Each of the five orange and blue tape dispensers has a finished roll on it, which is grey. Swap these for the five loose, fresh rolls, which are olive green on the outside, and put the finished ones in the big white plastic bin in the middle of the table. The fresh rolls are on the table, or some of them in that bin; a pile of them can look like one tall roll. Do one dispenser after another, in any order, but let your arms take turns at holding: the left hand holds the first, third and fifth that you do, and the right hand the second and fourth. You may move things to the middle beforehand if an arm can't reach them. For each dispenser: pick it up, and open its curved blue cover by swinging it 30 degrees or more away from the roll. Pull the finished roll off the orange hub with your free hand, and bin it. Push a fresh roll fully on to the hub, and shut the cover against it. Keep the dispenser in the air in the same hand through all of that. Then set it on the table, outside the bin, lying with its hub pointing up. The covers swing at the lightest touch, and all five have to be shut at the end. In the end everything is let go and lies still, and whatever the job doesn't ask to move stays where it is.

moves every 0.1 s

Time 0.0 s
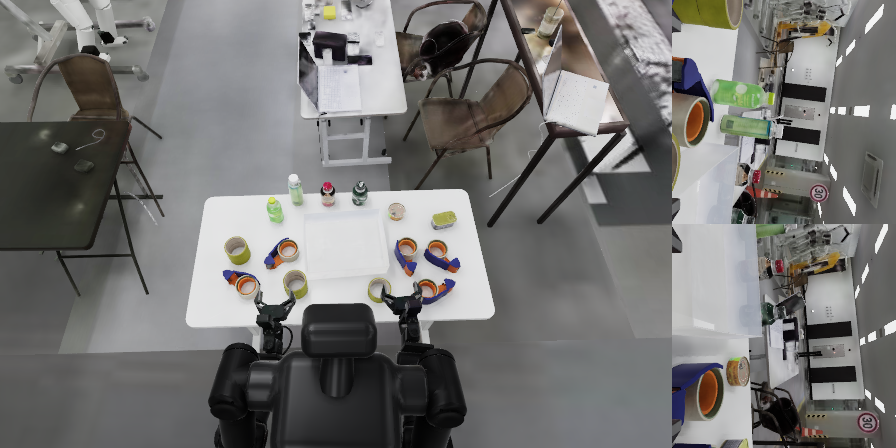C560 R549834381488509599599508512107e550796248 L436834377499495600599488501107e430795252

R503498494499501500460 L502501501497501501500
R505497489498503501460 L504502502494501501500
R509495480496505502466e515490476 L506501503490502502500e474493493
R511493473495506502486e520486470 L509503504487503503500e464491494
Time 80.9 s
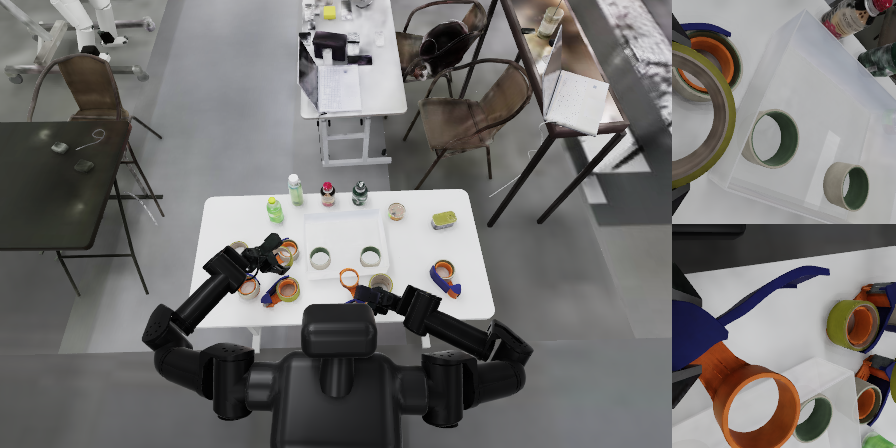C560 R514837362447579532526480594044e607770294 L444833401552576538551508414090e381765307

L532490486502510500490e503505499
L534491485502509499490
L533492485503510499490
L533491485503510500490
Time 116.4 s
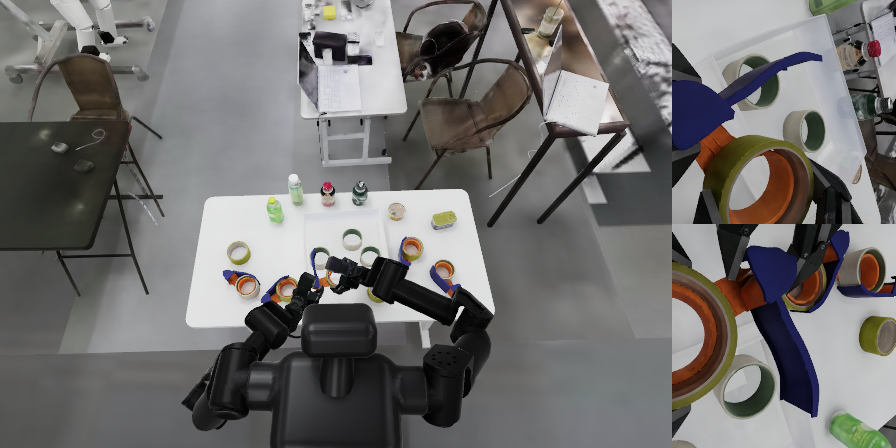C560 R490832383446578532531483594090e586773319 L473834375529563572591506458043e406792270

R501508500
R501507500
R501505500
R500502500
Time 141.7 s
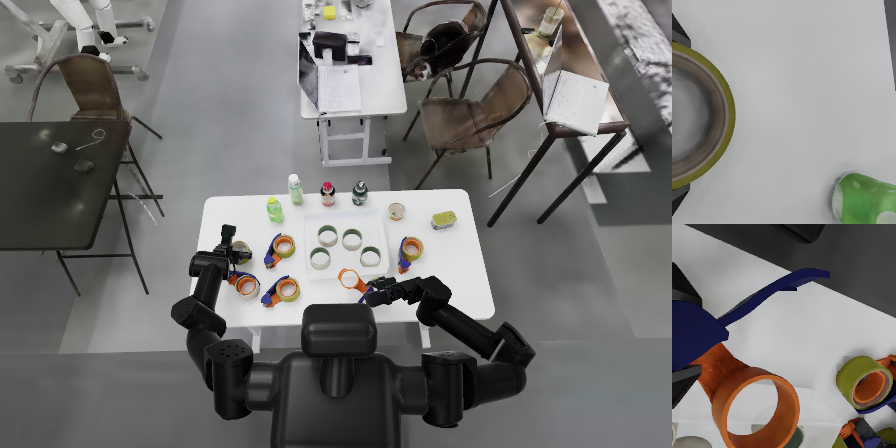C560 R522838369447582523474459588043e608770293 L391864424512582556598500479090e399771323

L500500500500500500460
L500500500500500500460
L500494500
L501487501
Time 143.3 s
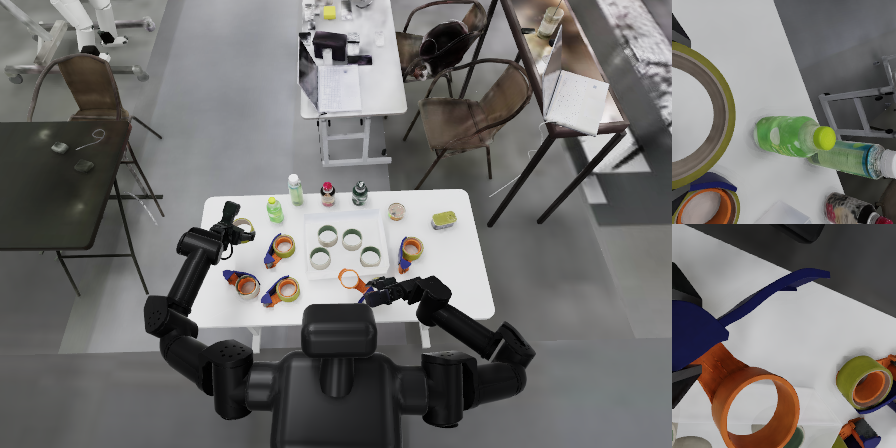C560 R522838369447582523474459588043e608770293 L403826430522576561592505460090e384760317

L509463507504506501490
L509463508504506501490
L513468505504506501490
L515471502504505501490
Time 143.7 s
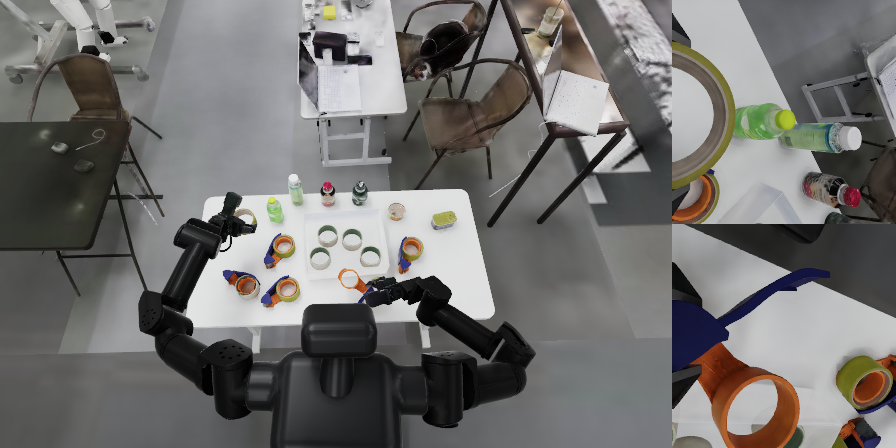C560 R522838369447582523474459588043e608770293 L409811433527573562587508452090e381756317

L520481495503506501490
L524488492503506501490e498504494
L528495487503505501490e498508491
L532500483503505500490
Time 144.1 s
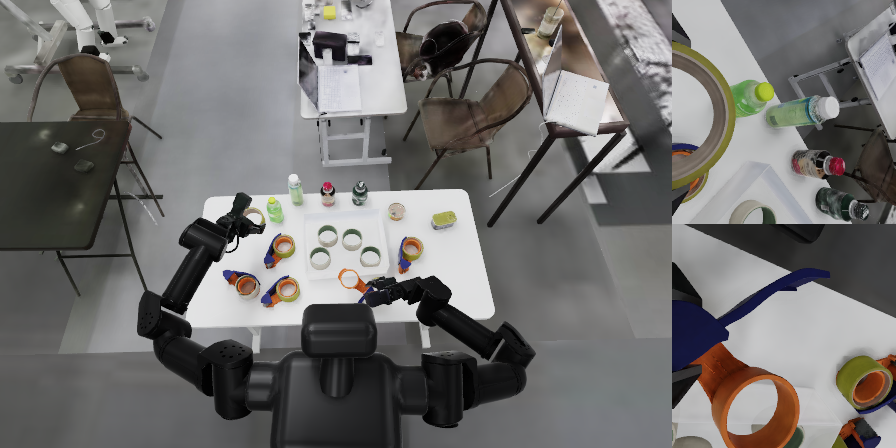C560 R522838369447582523474459588043e608770293 L419806429531571563583512446090e380756315

L532502481503506500490
L530501483503506501490
L530500483503506501490
L531500482503506501490
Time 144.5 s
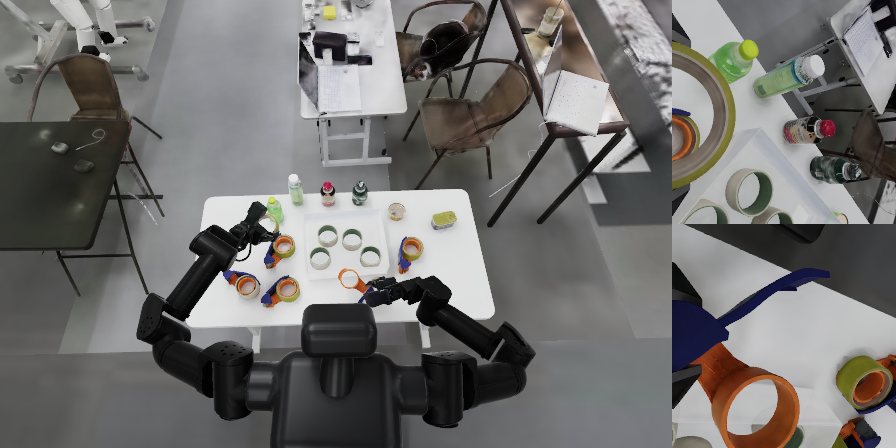C560 R522838369447582523474459588043e608770293 L432806423536568564578516440090e380758312

L531502482502506501490
L532502482502506500490
L533501482503506500490
L534501482503507500490
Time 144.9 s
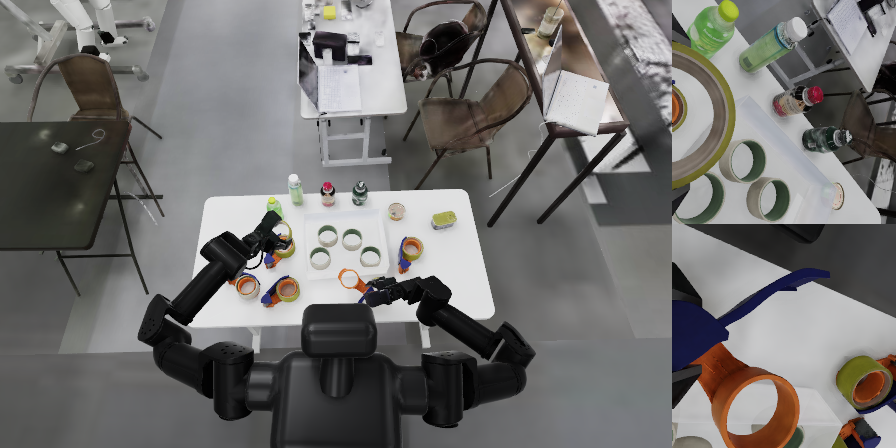C560 R522838369447582523474459588043e608770293 L445806416540566563573519434090e380760311

L533501482503507501490
L533501483503506501490
L533501482503506500490
L533501482503506500490
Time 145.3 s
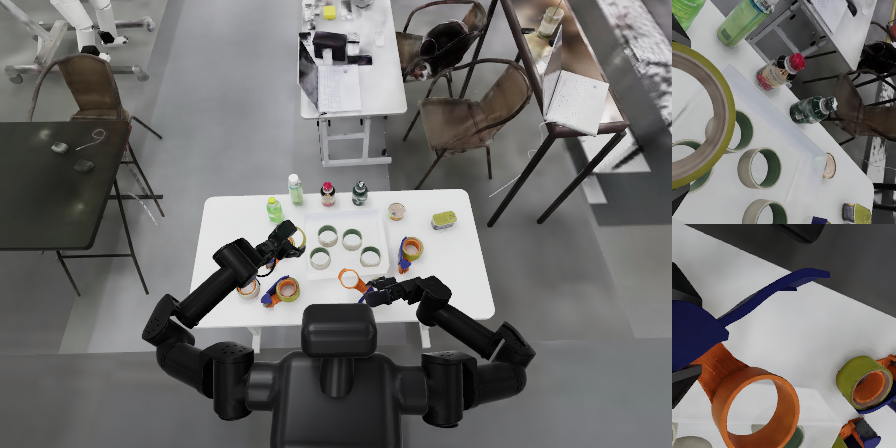C560 R522838369447582523474459588043e608770293 L457806411544564563567523430090e382763311

L533501482503506501490
L534500482502506501490
L534500482502506500490
L534498484503507500490e511512502
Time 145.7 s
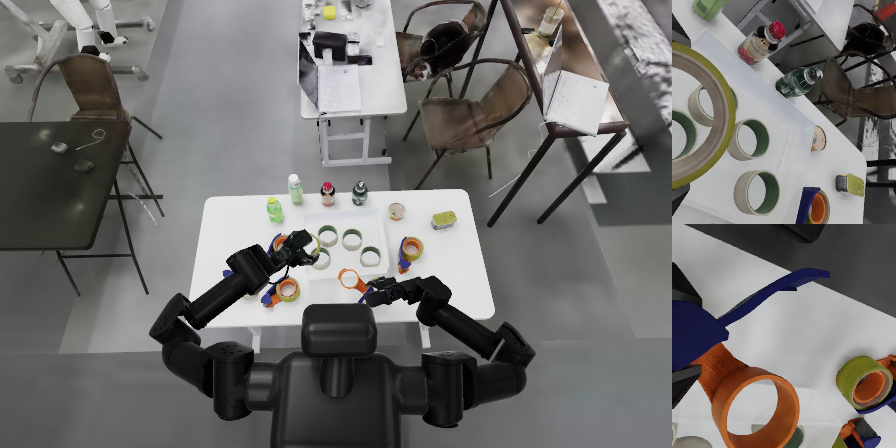C560 R522838369447582523474459588043e608770293 L472806403549562561560527425090e385766312

L533499483503507500490
L534500481503506500490
L530503479503506500490
L529505477503506500490
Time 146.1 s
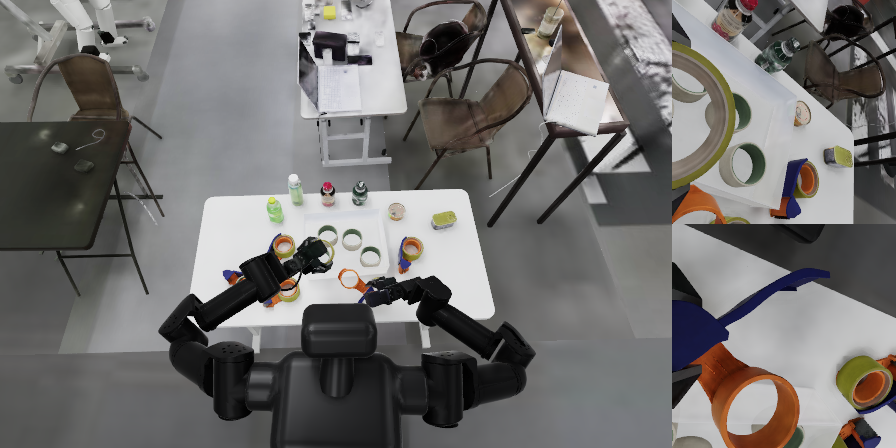C560 R522838369447582523474459588043e608770293 L484807396554559560553531421090e389770313

L524509475503506501490
L522512471502507500490
L519514470502506500490
L517515470503506501490
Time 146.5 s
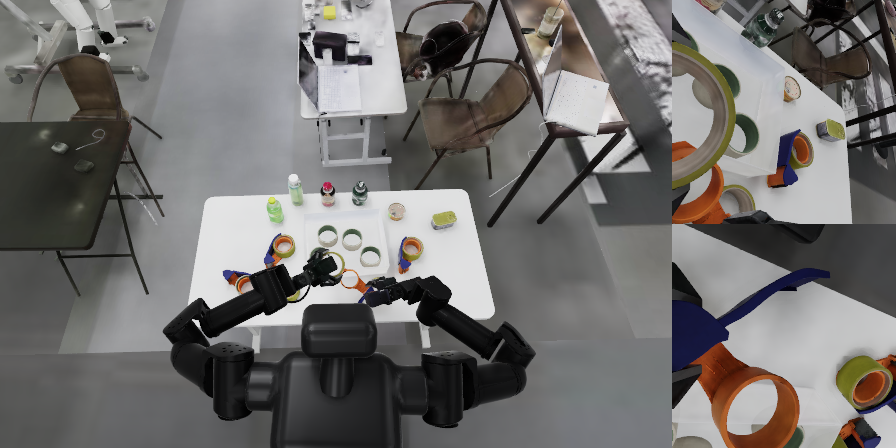C560 R522838369447582523474459588043e608770293 L493811386559557558546535419090e390773311

L517515469503506501490
L516515470502506501490
L510510481500504500490
L510509486501503500490
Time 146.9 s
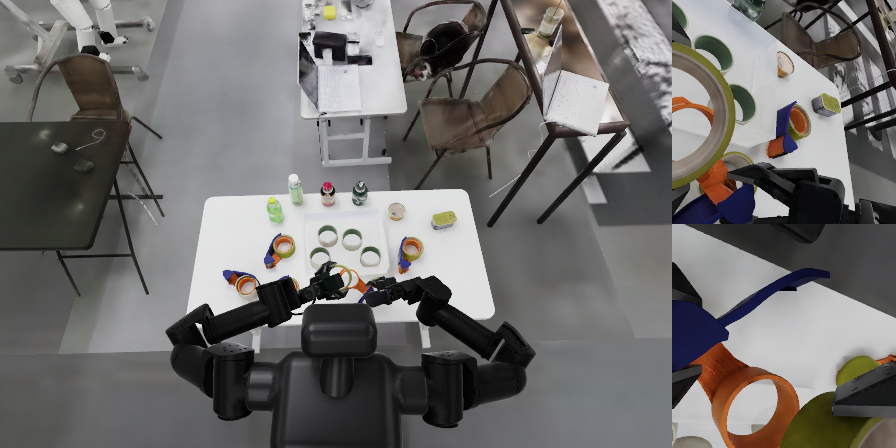C560 R522838369447582523474459588043e608770293 L499816377562556555540538417090e390774308

L512510487502503500490
L511511486
L509509496500501500490
L510508502501501500490
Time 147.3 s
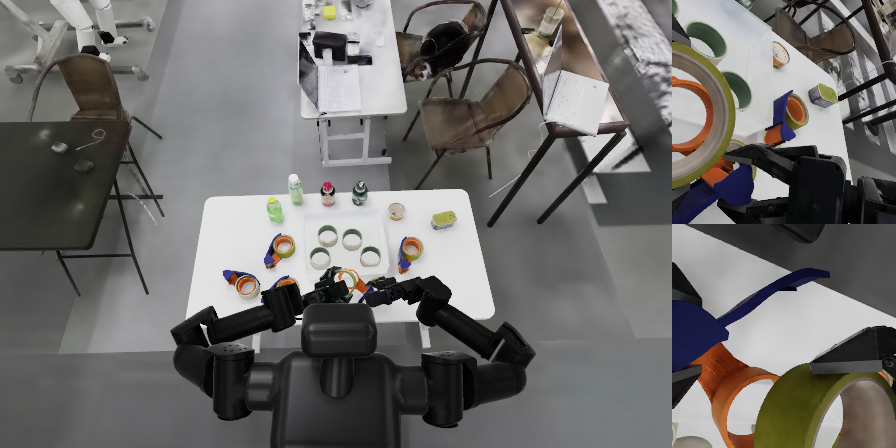C560 R522838369447582523474459588043e608770293 L503820373563555554538540416090e392776308

L509508503
L508506503
L504503502
L504501503
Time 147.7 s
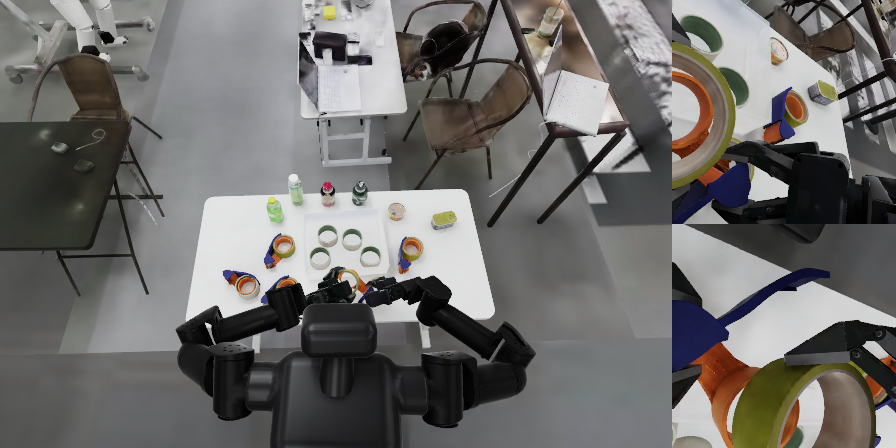C560 R522838369447582523474459588043e608770293 L505822374563555554537540416090e395778309

L504502505
L505503505
L505503505
L503502503
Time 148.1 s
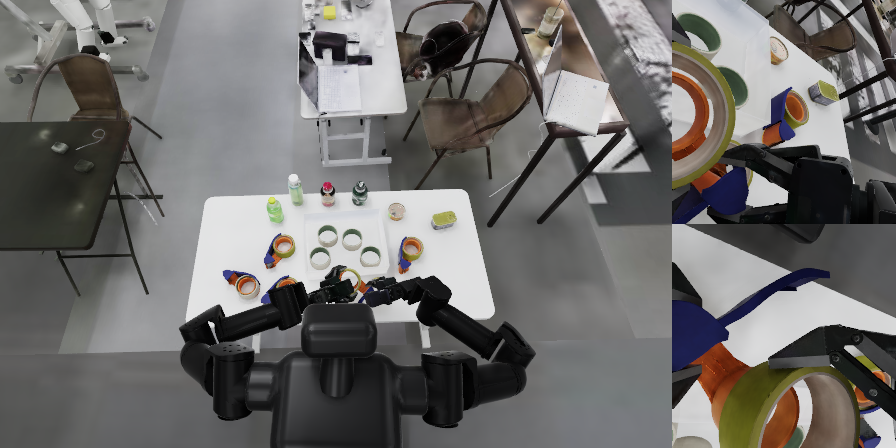C560 R522838369447582523474459588043e608770293 L507823376563555554537540416090e396779310

L501500502
hold
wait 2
L501502502500501500490
L501504503
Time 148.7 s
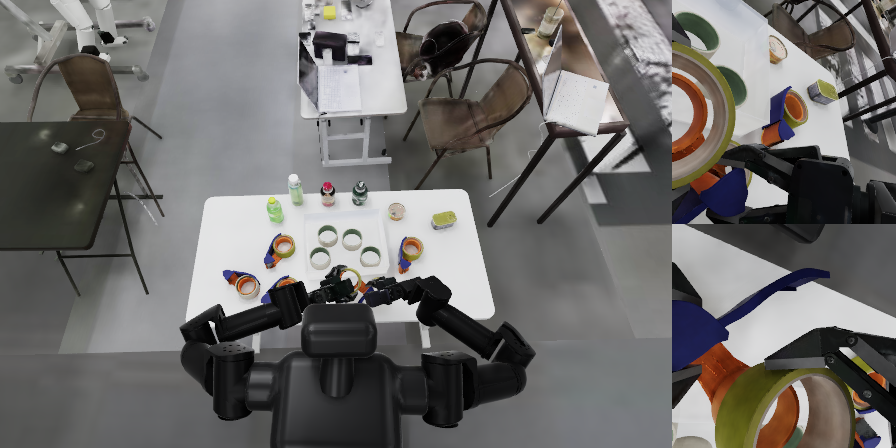C560 R522838369447582523474459588043e608770293 L507824377564555554537540416090e397779311

L500504503
L500503502
L500503502
L502503502
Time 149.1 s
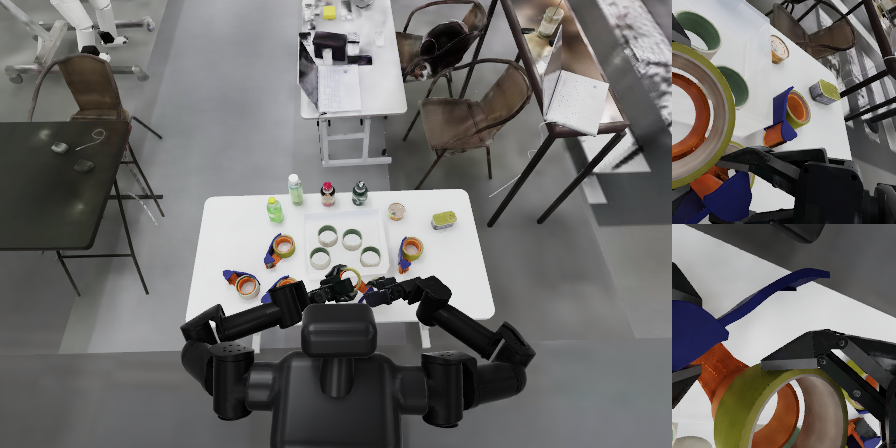C560 R522838369447582523474459588043e608770293 L507825378564555554536540416090e397779311

L503503502
L504503502
L503503503499500501490
L502503503498499504490
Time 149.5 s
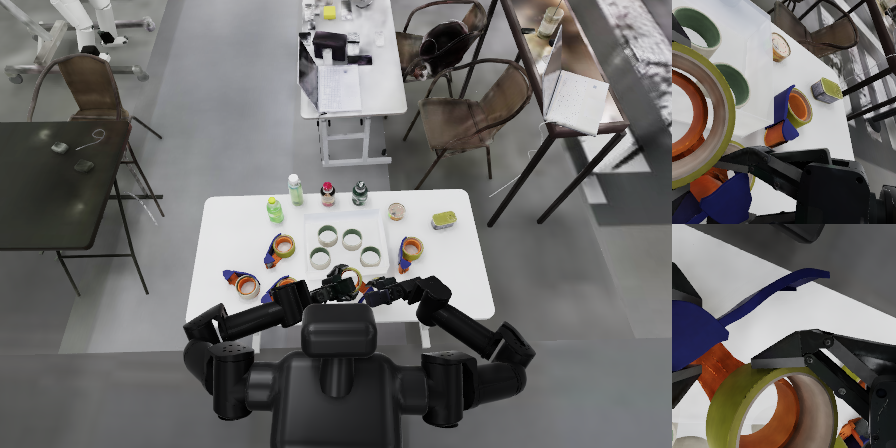C560 R522838369447582523474459588043e608770293 L508827378564556553536540416090e399779311

L501504503498498505490
L503503503499498504490
L502504503499498504490
L501504502499498503490
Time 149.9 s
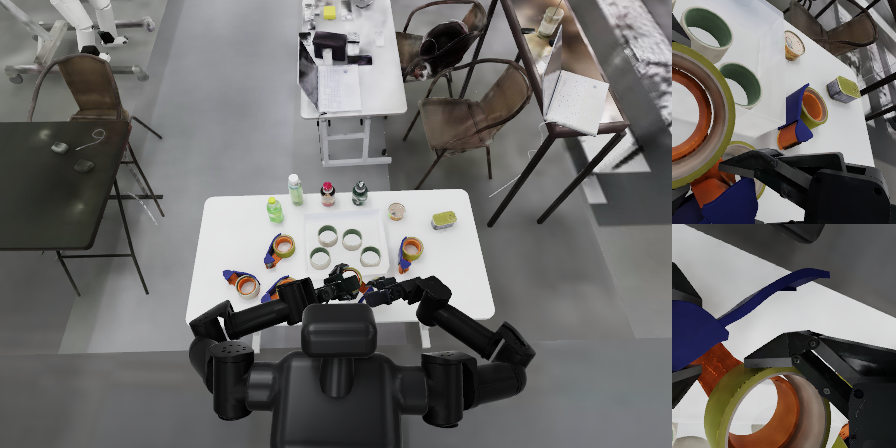C560 R522838369447582523474459588043e608770293 L508829380558562554536540416090e402780314

L500504503499499502490
L500506503499499502490
L500506503499499502490
L501506502
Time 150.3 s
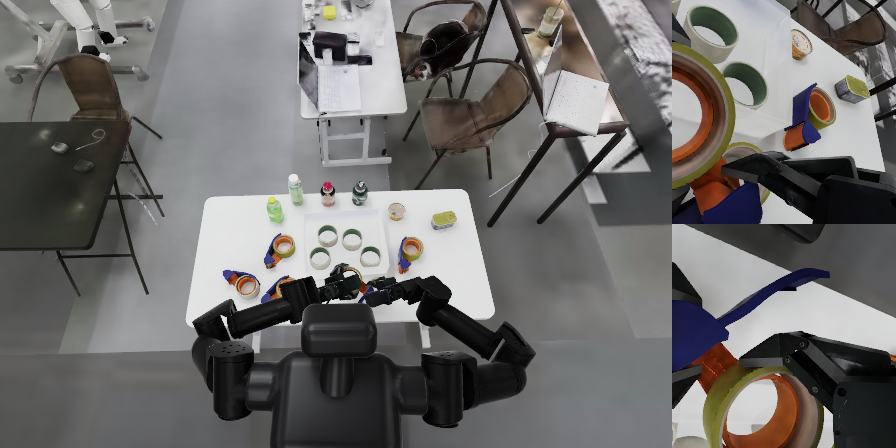C560 R522838369447582523474459588043e608770293 L508831381555564554536540416090e405781315

L500506503
L500506503
L500506503
L500506503
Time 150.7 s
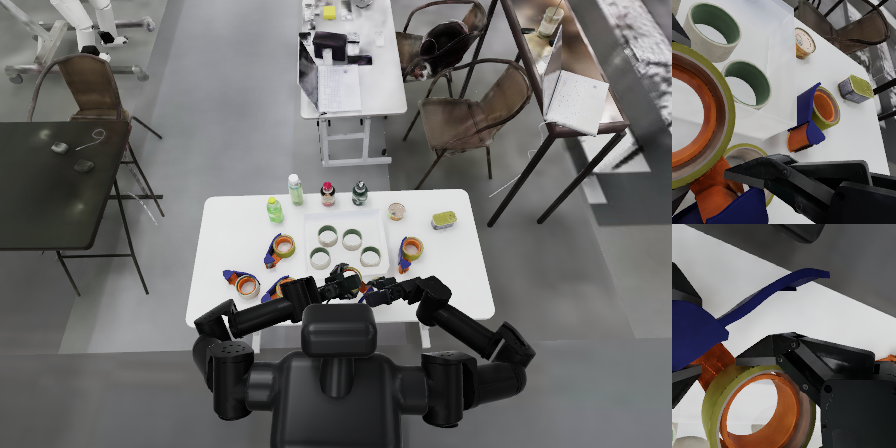C560 R522838369447582523474459588043e608770293 L508834382555564554536540416090e405781315

L500505502
L500502501
hold
hold
hold
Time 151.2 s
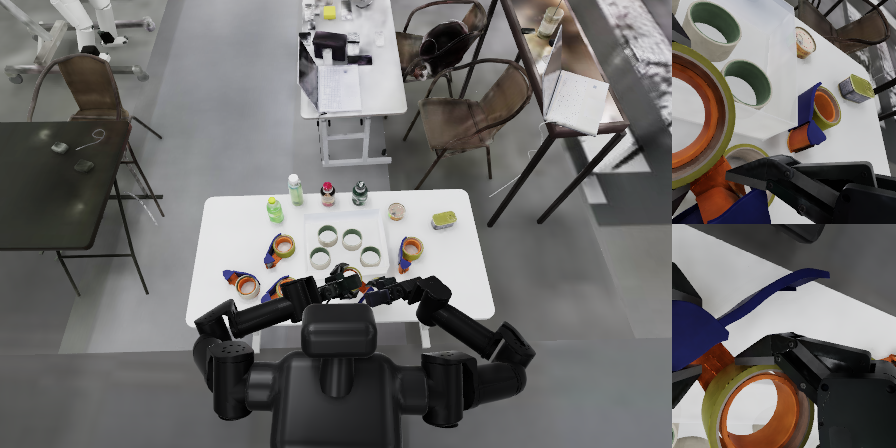C560 R523838369447582523474459588043e608770293 L508834382555564554536540416090e405781315

L500501500500500500518
L500500500500500500518
L499495497500500500516
L498490494500500500506
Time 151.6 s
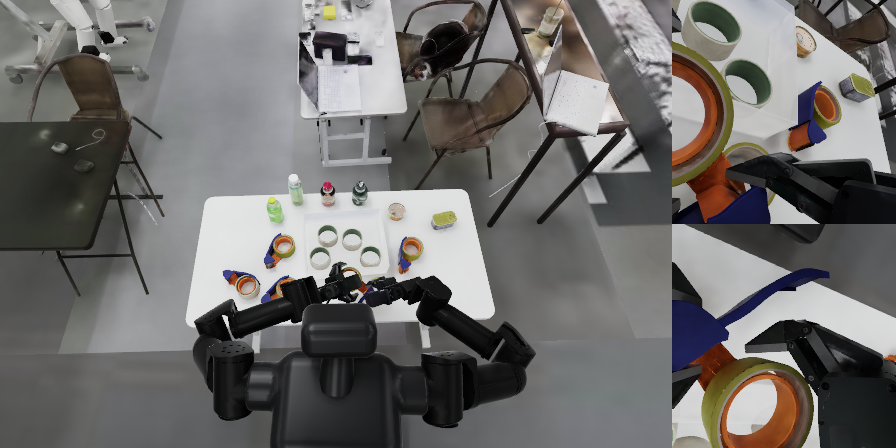C560 R522838369447582522474459588043e608770293 L508834382555564553536540415107e405781315

L496483491
L494478489
R501498501497502500490 L492476487
R502496501493503501490 L490476487
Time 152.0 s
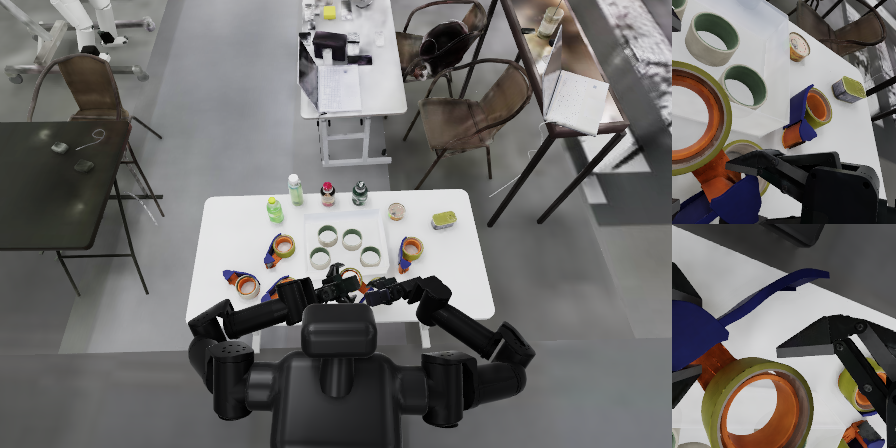C560 R523838368447583520475463590043e607770294 L505825377555564553536540415107e401779314

R502490504490505502490 L485483491499500500500
R503488507487507502490 L480489496498500501500
R503486508485508503490 L473498501497500502460
R503485508484509503490 L470502504497500502460
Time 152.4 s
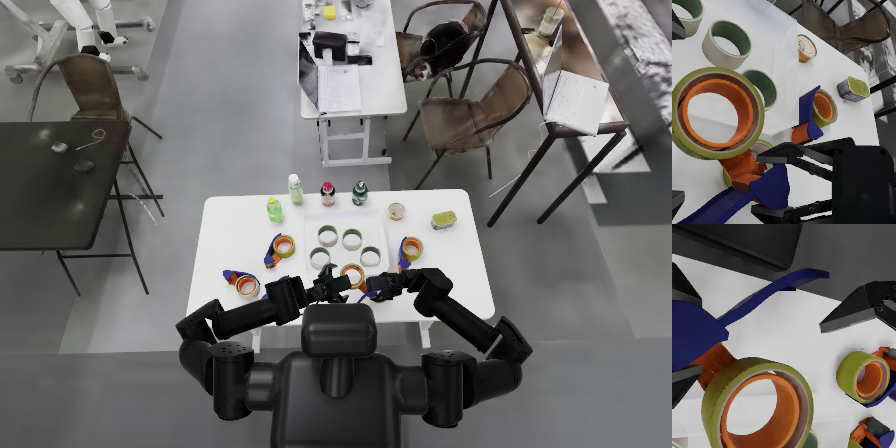C560 R524834368446584507486483598043e605771297 L497822375554567551535537414091e394775312

R504485509484509503490 L467504506497499503465
R503485508484508503490 L467505506497499503484
R504485508484509503490 L467505507496499502500
R504485509484509503490 L466505507496499502500
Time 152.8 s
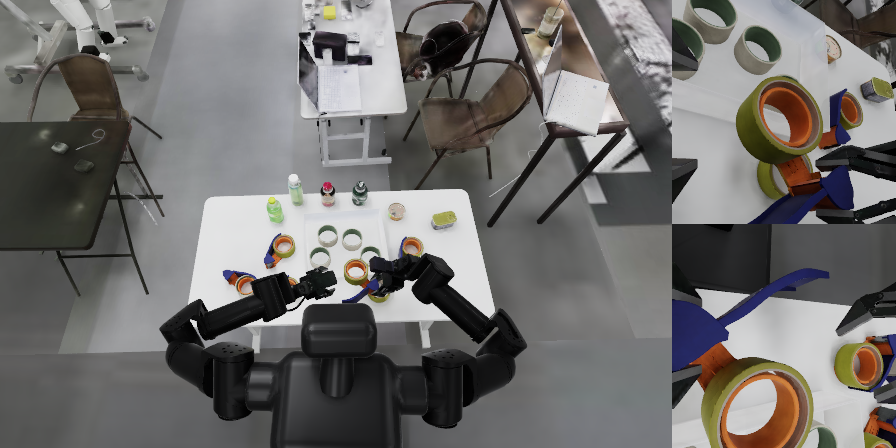C560 R525829370443582492498509600043e602771303 L485825377552572547534533412066e387770310

R504485508484509503490 L465505508497499503500
R503485508484509503490 L466506507497499503500
R503485508484508503490 L466505508497499502500
R503485508484508503490 L466505508496499502500
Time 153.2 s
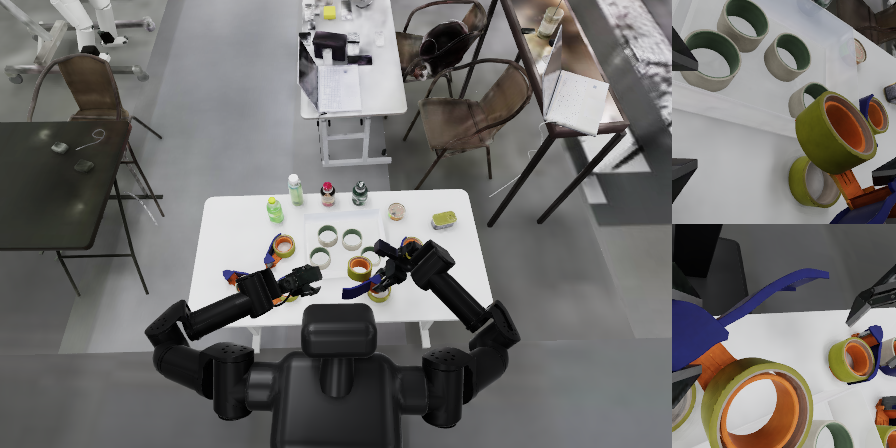C560 R527824371438576479509534594043e599771309 L472827379549576543533529410066e380763307

R503485508484509503490 L465506507496499503500
R503485508483509503490 L466505507497499503500
R504485507483509503490 L466505508497499503500
R503486507483508503490 L466505508497500503500
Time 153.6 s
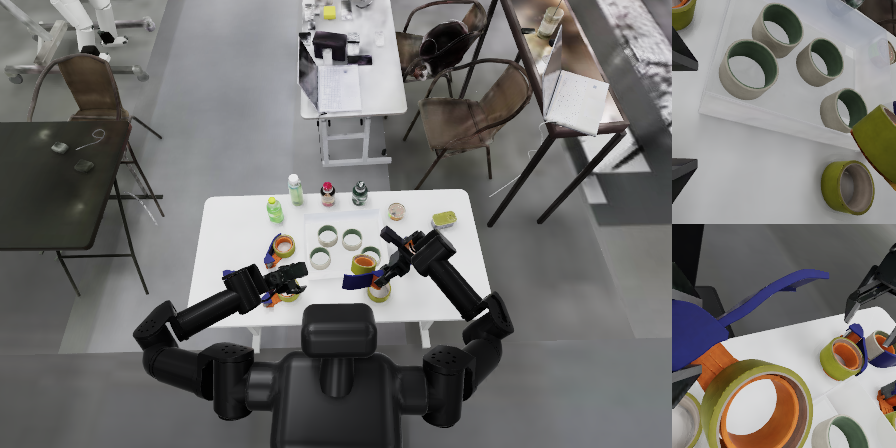C560 R528818373432566469519557580043e595769315 L459830381547580538533525409066e376758305

R505488506485509503490 L466505508497500503500
R507489506487510504490 L466506507496499503500e493493493
R514491505492513505490 L467506506496499503500e494494493
R519493505497515505490 L468506506497499502500
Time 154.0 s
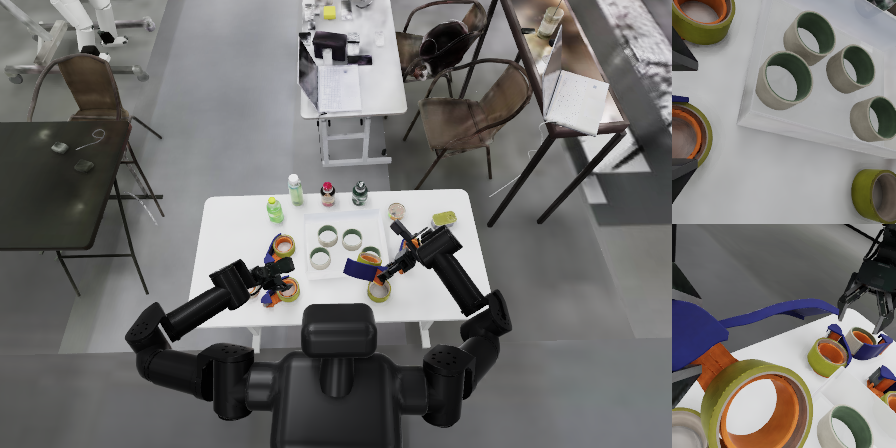C560 R531814375425558469526569567043e594768317 L447832383544583534532521408066e373755303

R526498502501517505490 L466506506497499502500
R529500501503518506490 L465506506496499503500
R530505499504518503490e516509464 L466506506496499503500
R529509498504517499490e514508465 L468505507497499502500
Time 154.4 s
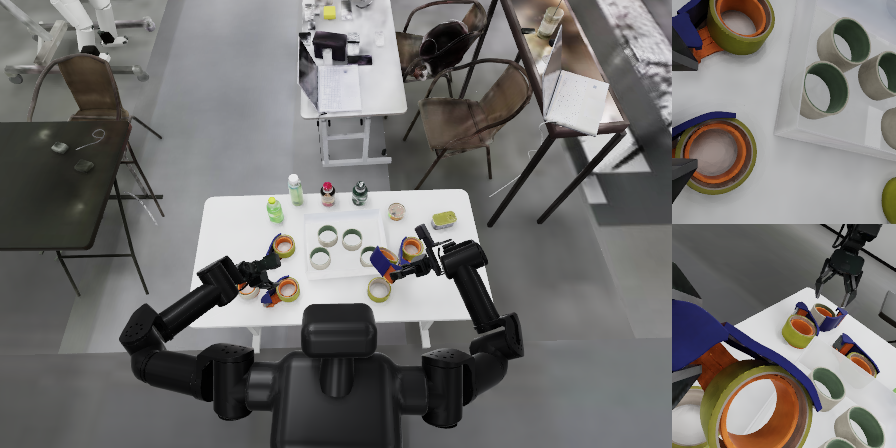C560 R543815377417555494540568562043e601772303 L432835385541586529532516407066e371752301

R529514496505513494490 L467506507497499502500
R527519495506512490490 L467506506496500503500
R526522494507511487490 L467505506496500503500
R525523493507510486490 L467505507497499503500
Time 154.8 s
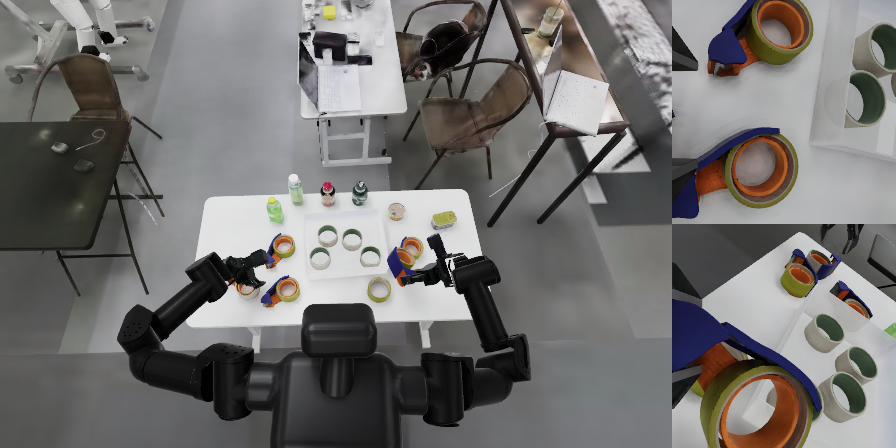C560 R554823376428567515561553559043e603776291 L419837387538589524531512406066e371750301

R525524493506510486490 L467505507497499503500
R525523493506511486490 L468505506497499502500
R524523493506511486490 L468505507497499502500
R523524492506510486490 L468506506496500502500
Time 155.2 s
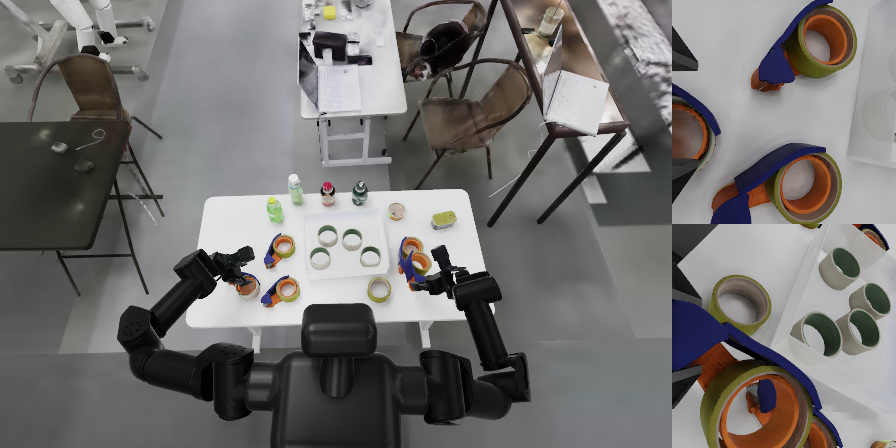C560 R566832375448579533579531552043e602780279 L406840389535592519531508405066e371750302

R523524493507510486490e494507471 L470506507496500502500
R524523493507510487490e493506471 L469506507497499503500
R522524492505509488490 L471505507497499502500
R517523493504508490490 L474504506497500502500
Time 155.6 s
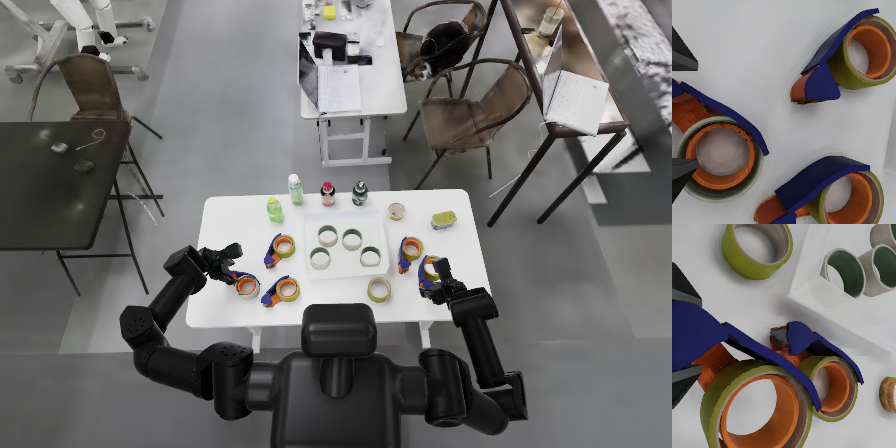C560 R576842373470583547590509542043e598783269 L393842391531594514532504405066e373751305

R509516495503505494490 L482503505
R506514497502502496490 L487502504499499500500
R505514499501502497490 L488503503498500501500
R503515498 L489502503
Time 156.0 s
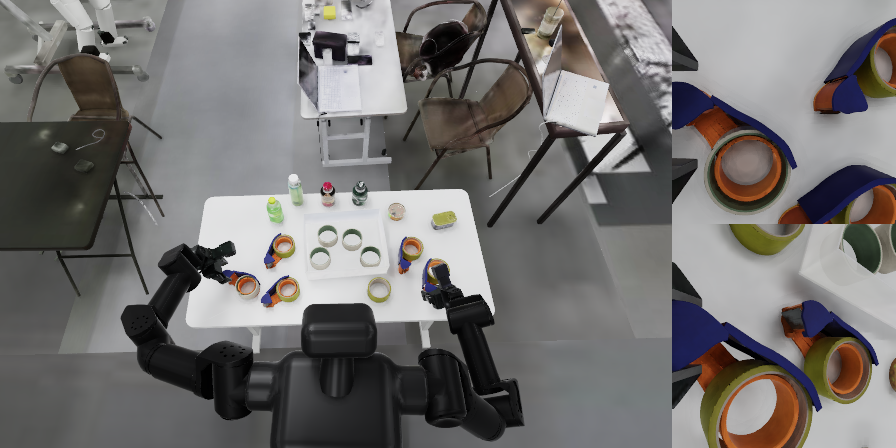C560 R579847373477583550592502539043e596784266 L387843392530595512532502405066e374752307

R501513498501501499490 L493501503499500500500
R502509499 L493501502
R500510497 L495501502
R501509499 L495501501499500500500
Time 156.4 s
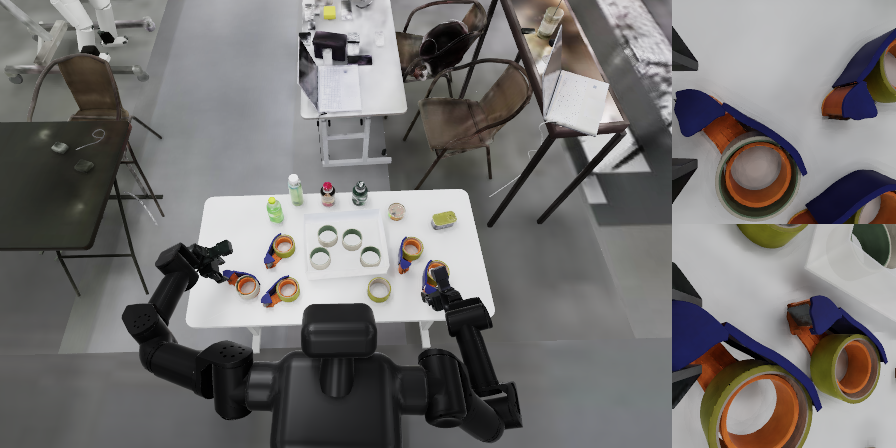C560 R579851372478583551593501538043e595785264 L383844392530595511532501405066e375753309

R500509499 L495501501
R500509499 L496501502
R500506500 L497501502500500501500
R500503500
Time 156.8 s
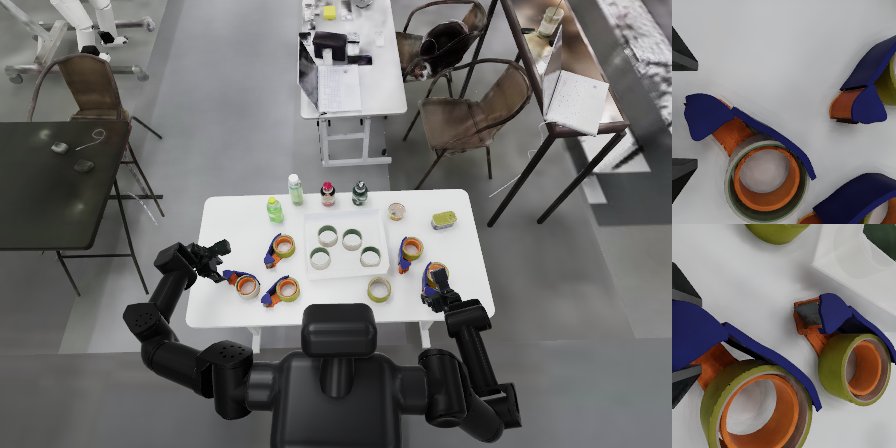C560 R579854372478583551593501538043e595785264 L382844393529595510532501405066e376754310

hold
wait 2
L502507500
L503514500
R500504500 L504522500499501499500
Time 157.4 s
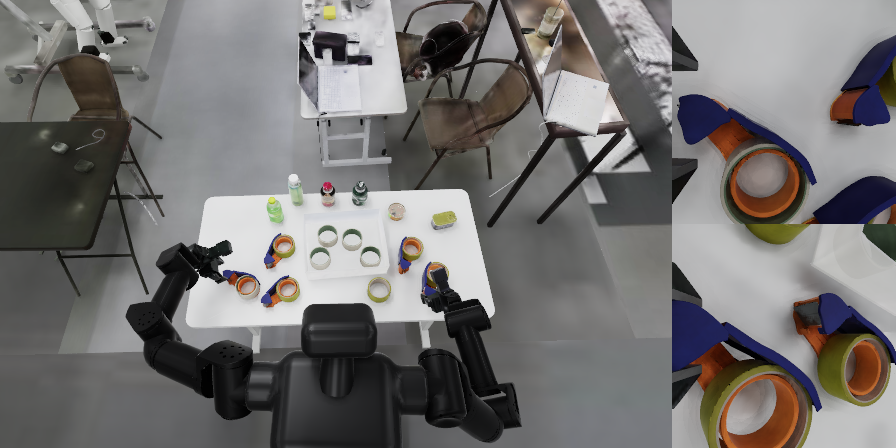C560 R579854372478583551593501538043e594785265 L382846393529595511532501405066e377755311

R500508500 L504528499
R499513499500501500490 L504529499
R499515500 L504526500
R500512499 L502519499
